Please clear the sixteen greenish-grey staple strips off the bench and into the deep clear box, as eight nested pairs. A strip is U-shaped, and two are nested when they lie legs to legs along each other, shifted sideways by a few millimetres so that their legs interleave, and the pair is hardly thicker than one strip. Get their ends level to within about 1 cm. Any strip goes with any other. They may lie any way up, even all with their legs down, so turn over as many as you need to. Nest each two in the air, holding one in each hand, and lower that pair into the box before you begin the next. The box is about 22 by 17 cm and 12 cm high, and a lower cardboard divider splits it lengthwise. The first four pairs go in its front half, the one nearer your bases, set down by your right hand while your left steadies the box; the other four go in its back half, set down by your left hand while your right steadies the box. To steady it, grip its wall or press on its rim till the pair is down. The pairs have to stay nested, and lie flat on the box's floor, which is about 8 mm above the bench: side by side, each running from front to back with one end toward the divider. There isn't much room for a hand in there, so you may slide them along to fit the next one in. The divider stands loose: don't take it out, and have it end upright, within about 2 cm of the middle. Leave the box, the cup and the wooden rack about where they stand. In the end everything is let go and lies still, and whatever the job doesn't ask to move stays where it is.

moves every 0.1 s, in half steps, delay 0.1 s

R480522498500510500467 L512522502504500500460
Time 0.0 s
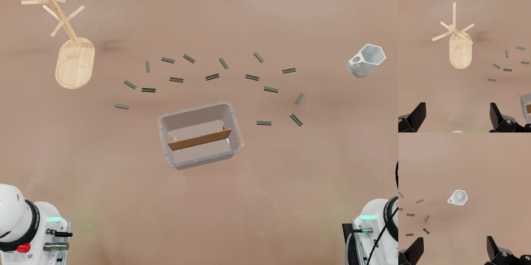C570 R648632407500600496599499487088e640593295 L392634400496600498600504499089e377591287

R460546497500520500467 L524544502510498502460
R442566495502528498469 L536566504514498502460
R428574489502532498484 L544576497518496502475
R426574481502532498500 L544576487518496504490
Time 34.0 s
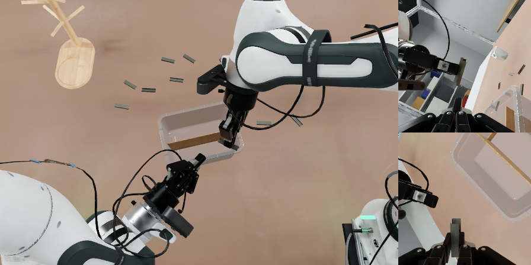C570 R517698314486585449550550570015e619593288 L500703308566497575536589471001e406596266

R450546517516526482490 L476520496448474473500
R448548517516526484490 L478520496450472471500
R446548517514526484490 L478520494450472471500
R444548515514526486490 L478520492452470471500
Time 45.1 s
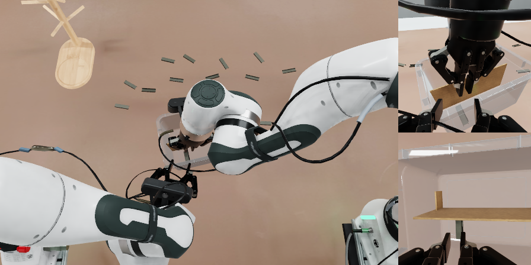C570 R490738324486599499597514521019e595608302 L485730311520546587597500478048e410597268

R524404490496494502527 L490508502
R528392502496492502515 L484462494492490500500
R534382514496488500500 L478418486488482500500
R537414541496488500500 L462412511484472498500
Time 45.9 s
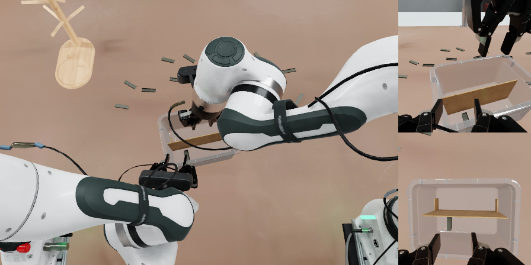C570 R501714334489599500596510525047e609598294 L482721315508551586600496493048e402594268

R513520582494488502500 L425476589484470500500
R499518560492490502500 L439480561486478502500
R495518562492488502500 L441478557486478500500
R493518568494488502500 L443474559486478500500
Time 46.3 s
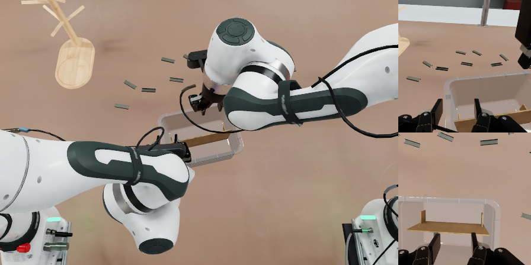C570 R507714346491600501596509527047e611598296 L475721329497554584600495507048e399593272

R497518582494486502500 L439472569484474500500
R493518570494488502500 L449470555486478500500
R495520576494488502500 L451470559486478498500
R497520580496488502500 L453470561486476498500
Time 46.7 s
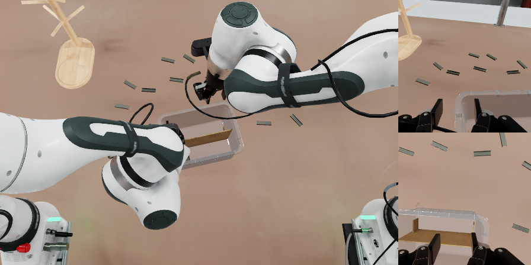C570 R510715355492600500595508529047e611599300 L468721339488557581598495518048e397593274

R501520590496486502500 L449470569486474498500
R495520576496488502500 L459472555488478498500
R497520580496488500500 L459474559488478498500
R497520584498488500500 L459476561488476498500
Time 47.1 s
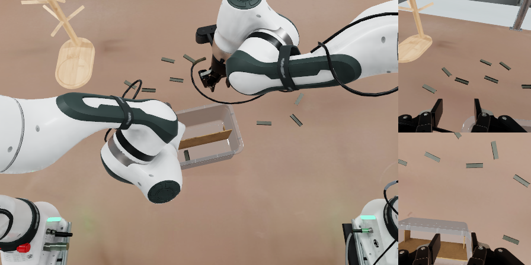C570 R514715365493600500595507531047e610601304 L462720349479560578595495529048e396593277

R501520592498486500500 L455478569486472498500
R495520576496488502500 L465482556486478500500
R497526580496488502500 L465488560488478500500
R499530586496486502500 L465492564488476500500
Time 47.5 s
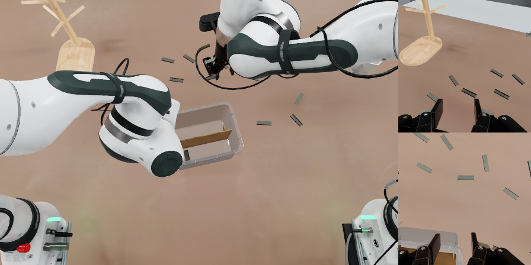C570 R517715375495600500594505533047e610604308 L456719359471561573591495541048e396593279

R503532594498486500500 L461496571488472500500
R497530578498488502500 L471496558488478500500
R497542578496488502500 L471508560488476500500
R497554576496486502500 L471520560488474500500
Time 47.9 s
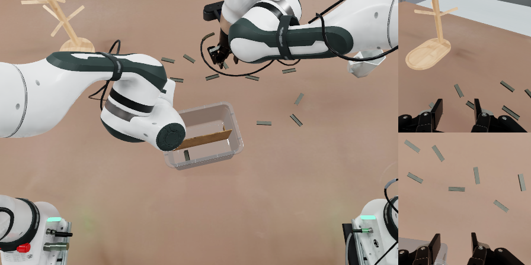C570 R520716386496600500593504536047e609607313 L450719369463563568586495551048e399594283

R501566584496486500500 L467528568488472500500
R495560570498488502500 L477522554490478500500
R493572564498488502500 L481536550490478500500
R491582558498486502500 L483548544490476500500
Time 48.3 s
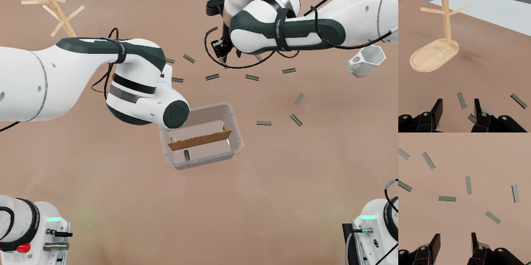C570 R523722395498600500592502538047e608611319 L444724378454563563579496561048e404598288

R493592560498486502500 L483560544490472498500e547542559
R487578552498488504500 L490548536492476498500e533534550
R485586552498488504500 L490556534494474498500
R485594550500488504500 L492562528494470498500
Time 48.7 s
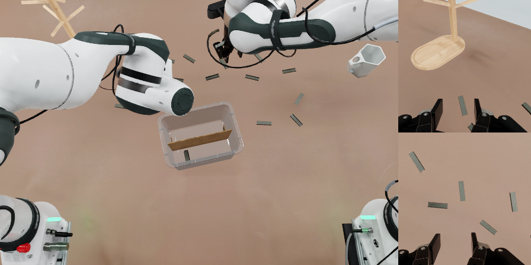C570 R526731400500600500591500541047e606617324 L441733385447564557573499569048e412603295

R485600548500488504500e471572546 L492564524496468498500
R485590542500488504500 L496550520496474498500
R482584536500488504500 L500544514498476500500
R478574528500488504500 L502534508498480500500
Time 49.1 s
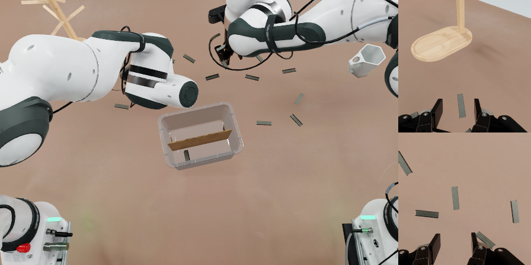C570 R527741404501600499590499543047e604623328 L439744389442564550565499576048e418611302

R476568522500490504500 L502526502498480500500
R478564522502490504500 L502520500496482498500
R480558520502490504500 L502512500496484498500
R480554520502490506500 L500506500496486498500
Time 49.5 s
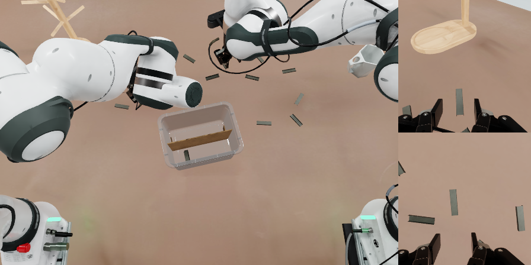C570 R527747405502600499590499544047e602627330 L439751390438563547560500580048e423617305

R482550518500492506500 L500500498496486498500
R482548520500492504500 L500498496496486498500
R482548520500492504500 L502498496496486498500
R482548520502492504500 L502500496496486498500
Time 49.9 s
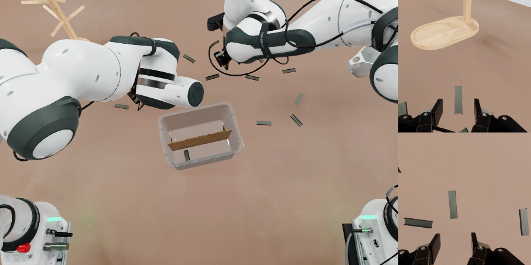C570 R527750406502600499590499544047e602629331 L438755390437563545558500581048e425620307

R482544518502492504500 L502496496496488498500
R482538516502492504500 L502490494496490498500
R482532514500492504500 L502484494496490498500
R482528514500492506500 L502480492496490496500
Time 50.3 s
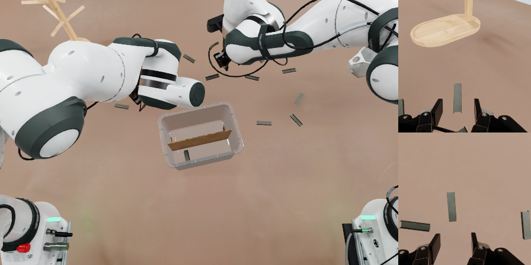C570 R527752406502600499589498545047e601630332 L438757391436562544557500582048e426622308

R482528514500492506500 L502478492496492496500
R482530514500492504500 L502478492496492496500
R484528512500494504500 L502478494496494498500
R488522508 L500480494
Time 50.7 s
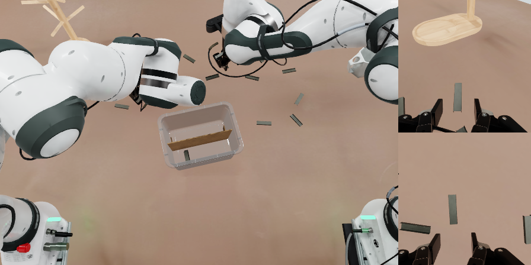C570 R526754407501600500588499547047e601631332 L439757391435563543554499584048e426622308

R492512506 L500482494
R496500502 L498488494
R498492498 L496494496
R500490496 L494500494
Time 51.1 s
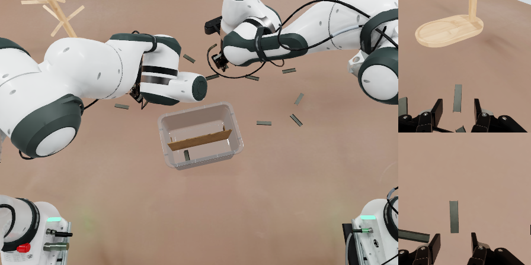C570 R525757409500600500588500548047e600635334 L439754391435564541553500585048e425621308

R502492494 L494504494
R504494494 L494504494
R506494494 L498502496
R506494494
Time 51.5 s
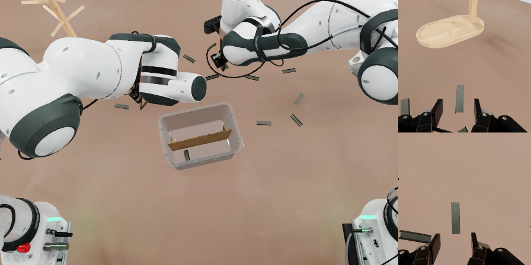C570 R524757409500600500588500548047e600635334 L438755390435564541553501585048e425621308

R506494494
R506494494
R506494494
R506496494
R506496492
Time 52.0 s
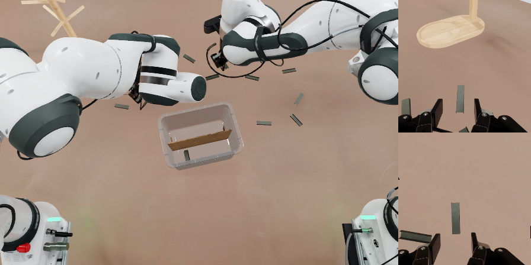C570 R524756409500600500588500548047e600634334 L438754390435564541553501585048e425621308

R506498494
R504500494
R502500496
hold
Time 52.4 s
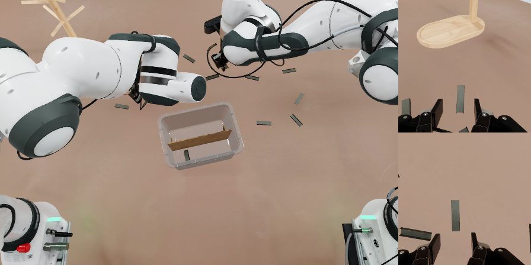C570 R524756408500600500588500548047e600634333 L438754390435564541553501585048e425621308

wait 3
R498508502 L500508502
R496512502 L498514504
R496518502 L498518504
R494518502 L498518506
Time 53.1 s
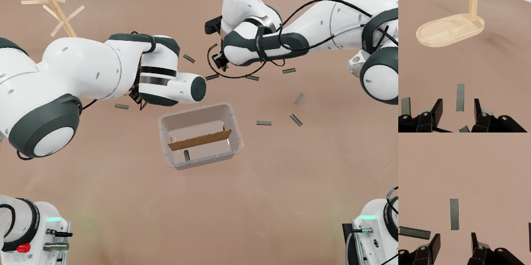C570 R525756408501600500588500548047e600633333 L439755389435564541554501584048e425621308

R494522504 L498520508
R494524504 L500524510
R492526506 L500526510
R492526508 L500526510
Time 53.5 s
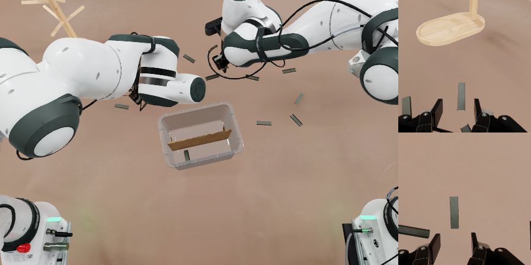C570 R525757407501600499588500548047e600633333 L439756389436565541554501584048e425621308

R490524510 L500524512
R490524512 L500522512
R488524512 L500518514
R488524512 L500516514
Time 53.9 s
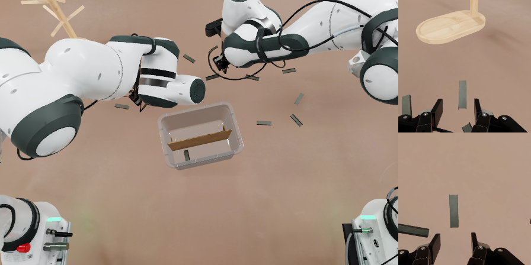C570 R526757406501600499588499548047e600634333 L438757389435565540554502584048e425621309

R488522512 L502516514
R488522514 L502516514
R488520512 L502514514
R490514512 L504510514
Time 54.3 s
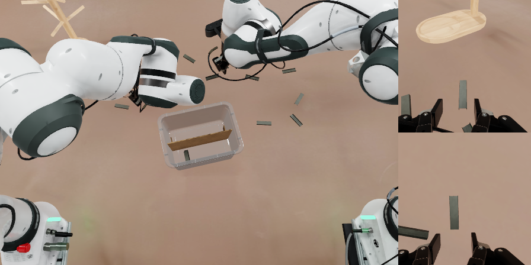C570 R525759407501600499588500548047e600634334 L438758389435565540554502584048e426622309

R492506510 L504506512
R494500510 L504500510
R496496506 L502498506
R498496502 L500494502
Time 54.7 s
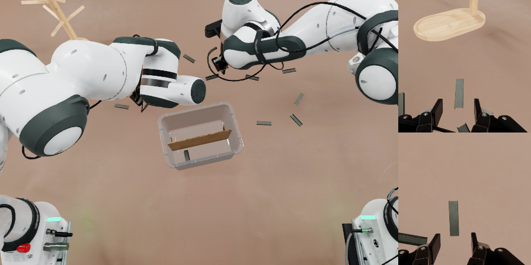C570 R525761408500600499588501547047e599636335 L438760390435564540553501585048e427624310

L498494500
R502498496 L498496500
R502500496 L498496500
R504500496 L498496498
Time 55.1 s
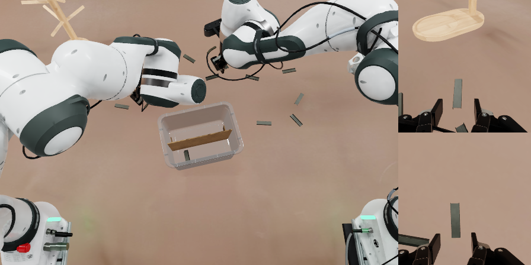C570 R524760408499600500588501548047e599636335 L439760391435564541554500584048e427624310

R506500498 L498496498
R506500498 L498496496
R504498500 L498496496
L498496496
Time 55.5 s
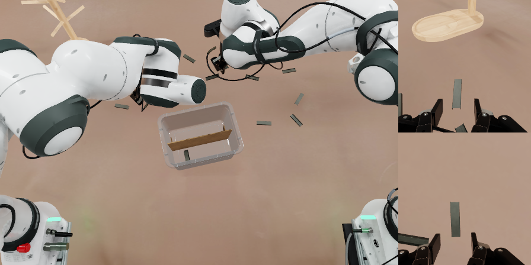C570 R524761408500600500588500548047e599636334 L439759391435564541554500584048e427624310

L498496496
L498496496
L498496496
L498496496
L498496496
L498496496
L498498496
R500498500500500500460 L498498496500500500460
R500498498500500500460 L498498496500500500460
R500498498500500500460 L500498498500500500460
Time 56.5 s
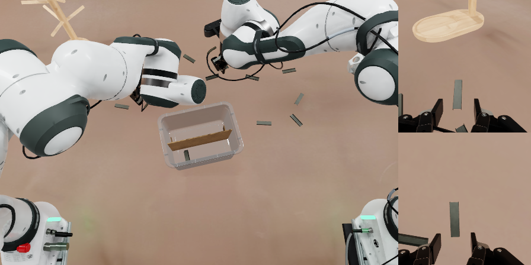C570 R524761408500600500588500548038e599636334 L438759391435564541554500584040e427624310

R500498498500500500470 L500498498500500500468
R502498498500500500484 L500498498500500500483
R502498500500500500486 L500498500500500500487
R502498500500500500486 L500500500500500500487
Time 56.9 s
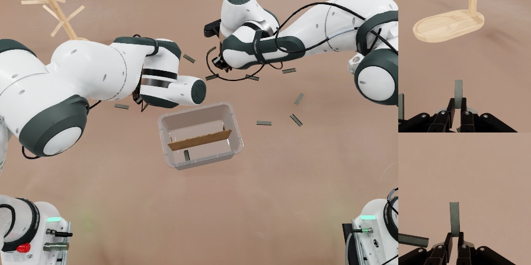C570 R524760408500600500588500548013e599636334 L438759390435564541554500584013e427623309

R502498500500500500486 L500500500500500500487
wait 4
R502474498498496500490 L502466500498510502490
R504450496496492500490 L504430498498520506490
R504432488492486498490 L512408490496534510490
R504422482488478498490 L516394480494544516490
R504424470484472500490 L520396470492550520490
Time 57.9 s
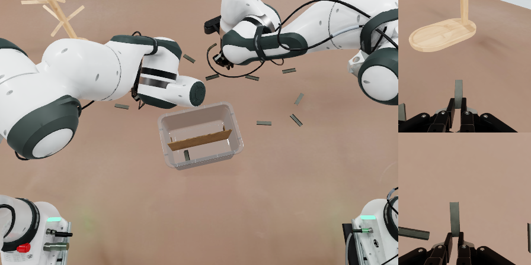C570 R525754408503600499587498549013e600634333 L440752391437562548562501579013e424619306

R505430462482470502490 L523404462492552522490
R507440454480470504490 L525412460492550524490
R509446446478470506490 L527418458494550526490
R509452438478470506490 L531420460494550530490
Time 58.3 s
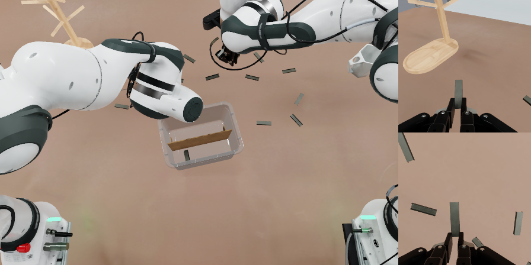C570 R527743404507600493580498560013e602628331 L444737387446556562579509561013e418609298

R511454432478470508490 L535420460496550530490
R513454426476470508490 L539424457498548532490
R515454424476470508490 L543426455498546532490
R515452422476472510490 L547434451500546534490
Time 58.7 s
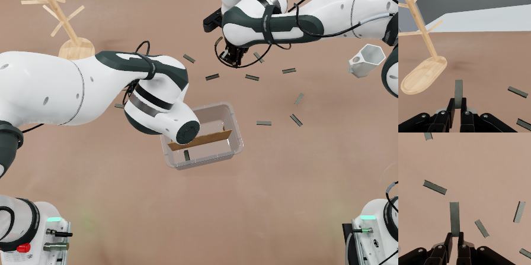C570 R530736397510599486572503570013e604624329 L450726381455550574589521540013e413602291

R515452424476472510490 L551442447502546536490
R515452422476472510490 L555452445503544538490
R515452424476472512490 L559460441503542540490
R513454424476472512490 L563470441505542540490
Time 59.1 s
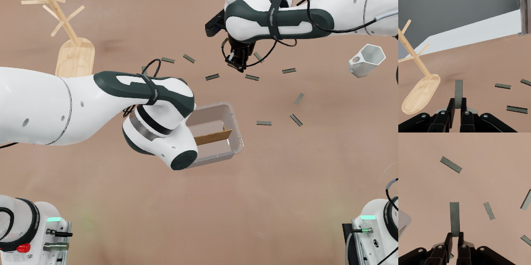C570 R533729388513597478563509577013e607620327 L458718372466541584592535520013e410599285

R513454424476472512490 L565476441507540540490
R515452424476472512490 L565480441509540542490
R513452424476472514490 L567482441509538542490
R513450426476472516490 L569486441511536544490
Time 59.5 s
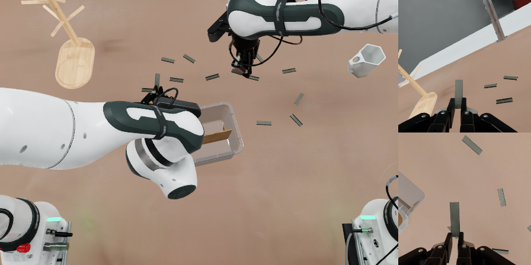C570 R536723379515594471553517583013e610615324 L468714363478531592586550504013e411599280

R513450426476472516490 L569488443513534546490
R513450426476472516490 L571494443515532546490
R513452426476474516490 L573500443517532546490
R511452426476474516490 L573504443517530548490
